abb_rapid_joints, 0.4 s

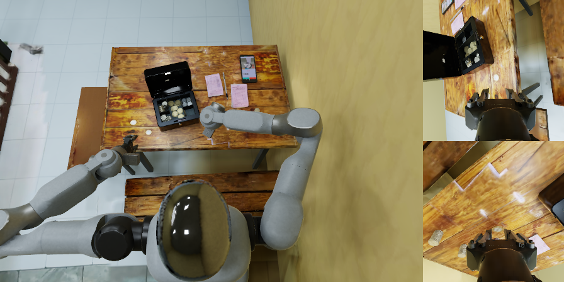R joints 21 67 -82 93 -29 -23 -73, 565 -125 49, 45 -23 -86, 55 83 7, 30. L joints 132 -3 -71 -134 3 37 31, 422 284 116, 62 -12 -78, -77 8 -63, 43. Camera -41 -23 1238, 37 -2 -93, -3 -100 1
T_ROB_R: MoveAbsJ [20.9,66.9,-81.6,92.8,-29.1,-22.8,-73.1], vmax, fine, tool0;
T_ROB_R: g_MoveTo 30.1;
T_ROB_L: MoveAbsJ [131.9,-3.0,-71.2,-134.0,3.0,37.1,31.1], vmax, fine, tool0;
T_ROB_L: g_MoveTo 42.9;

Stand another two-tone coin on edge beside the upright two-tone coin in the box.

T_ROB_R: MoveAbsJ [23.2,66.6,-73.3,84.2,-11.1,-17.0,-72.7], vmax, fine, tool0;
T_ROB_R: g_MoveTo 0.0;
T_ROB_L: MoveAbsJ [132.7,9.1,-70.0,-131.7,13.2,36.7,37.2], vmax, fine, tool0;
T_ROB_L: g_MoveTo 42.2;
